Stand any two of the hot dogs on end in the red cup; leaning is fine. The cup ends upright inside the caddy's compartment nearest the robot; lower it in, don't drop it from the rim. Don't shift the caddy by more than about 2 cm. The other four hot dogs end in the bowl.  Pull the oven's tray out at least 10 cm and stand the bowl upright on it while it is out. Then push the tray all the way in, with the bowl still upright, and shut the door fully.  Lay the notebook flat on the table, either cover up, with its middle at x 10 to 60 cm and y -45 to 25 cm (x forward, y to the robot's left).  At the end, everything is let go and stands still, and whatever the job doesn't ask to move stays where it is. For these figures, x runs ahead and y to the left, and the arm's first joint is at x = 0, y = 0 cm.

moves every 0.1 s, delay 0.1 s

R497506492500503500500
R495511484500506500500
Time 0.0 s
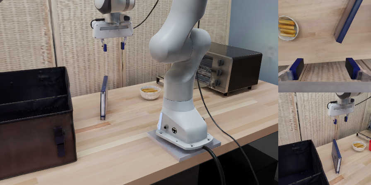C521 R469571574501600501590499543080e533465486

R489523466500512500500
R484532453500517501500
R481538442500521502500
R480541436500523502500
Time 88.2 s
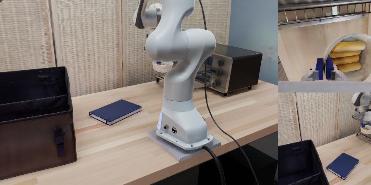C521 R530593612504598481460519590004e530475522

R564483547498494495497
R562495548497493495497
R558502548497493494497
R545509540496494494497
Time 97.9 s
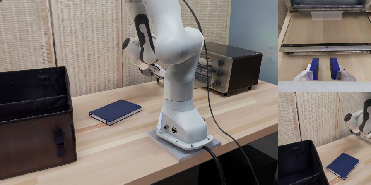C521 R532618609564568536451500587021e497488524

R510540502506500490500
R509538507506499491500
R509526511505498493500
R511515514504498495500
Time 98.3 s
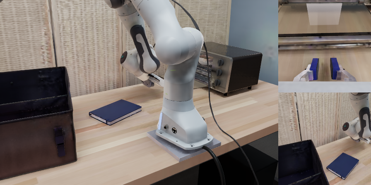C521 R535631607570561537453502588021e488499528

R514505515504498498500
R515498515503498500500
R517495514502498501500
R518494513
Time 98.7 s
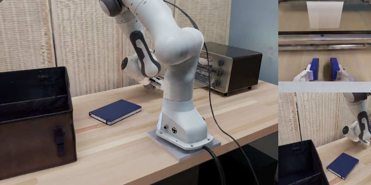C521 R538634610572559538452502588021e486505531

R518495512
R517496511
R515497510
R513497509
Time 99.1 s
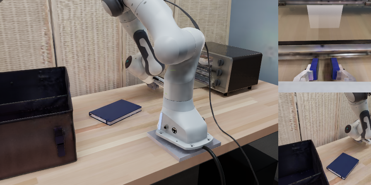C521 R542633613571559538452501588021e488505533

R509497508
R506497506502498499500
R503497505502498499500
R503496504
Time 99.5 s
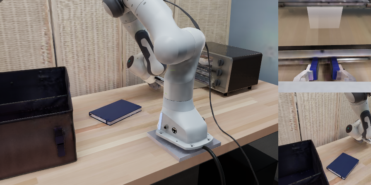C521 R544634614571559538452501588021e488506534

R503496504
R503496504
R503496504
R503496503
R503496503
R503497502
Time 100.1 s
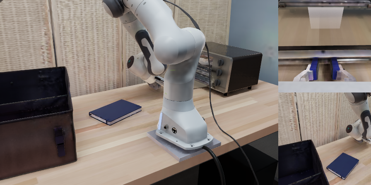C521 R544633614571559539451501587021e488506534

R502491502500500502500
R502486502498500505500
R502479501496500509500
R502472500494500511500
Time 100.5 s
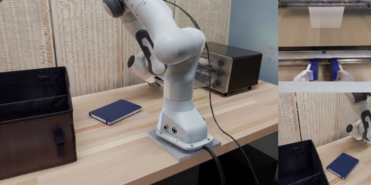C521 R544633615570560539451500587021e489505534

R502464498492501515500
R501459495491501517500
R504454494490502518500
R507451495490502519500
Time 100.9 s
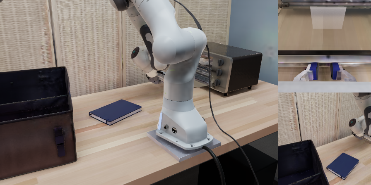C521 R544627616560572535449500586021e499497534

R509450496490502519500
R512450497490502519500
R514452499490502518500
R516453500490501517500
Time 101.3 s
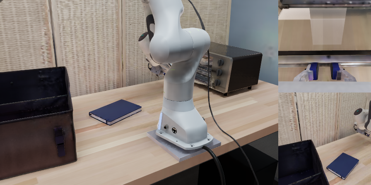C521 R545619617548583528450500587021e513486532

R519455500491501516500
R521457501491501516500
R523459502490501516500
R524462502490500515500
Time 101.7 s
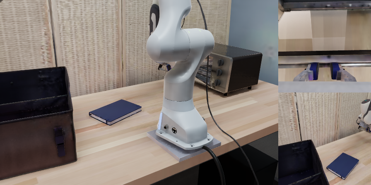C521 R548608619530593519451498587021e528479527

R527462504488500517500
R529463506487500518500
R532464508486500520500
R534466509486499521500
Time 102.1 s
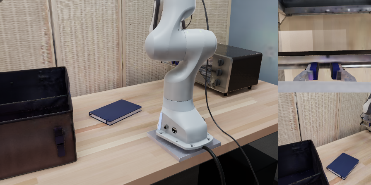C521 R555598623514599508452499588021e536476524

R535470511486499523500
R532474514486499524500
R528479520487498525500
R524484525487498524500
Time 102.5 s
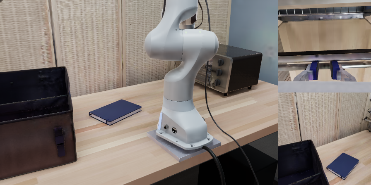C521 R567590624495600496453501588021e542477525

R513492522491498519500
R510496523492498518500
R506497521493497517500
R500495517494497515500
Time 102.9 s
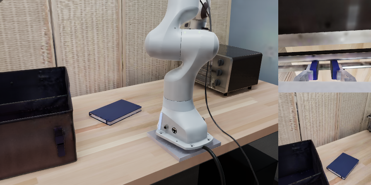C521 R576587628479597487453502588021e549483533

R501493517495497514500
R500492515496498514500
R496492512497498512500
R496492511497498512500
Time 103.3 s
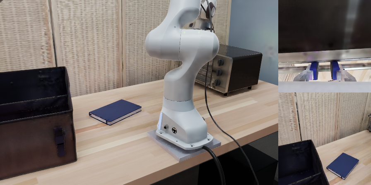C521 R581587632471594481453503588021e553490539

R495493510498498512500
R495493510498498512500
R496493511499498511500
R499493513499498510500
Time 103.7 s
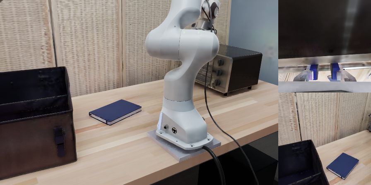C521 R581587632464590477453504588021e556494542

R502493514500498509500
R502494515501499508500
R502494514502499506500
R502495514504499505500
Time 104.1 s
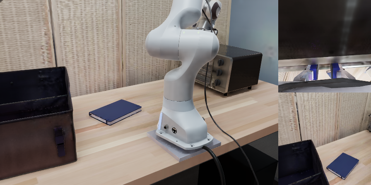C521 R581586632461588473452505587021e558497544

R502495514504500504500
R502495514505500504500
R502496514505500503500
R502496513505500503500
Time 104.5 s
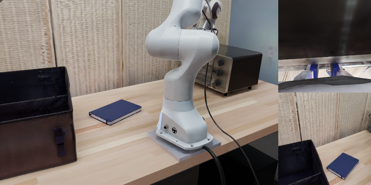C521 R581586632460587472451505587021e558498544

R502496513505500503500
R502496513505500503500
R503492510505500503540
R504487506505500503540
R500500500500500500540
R500500500500500500526
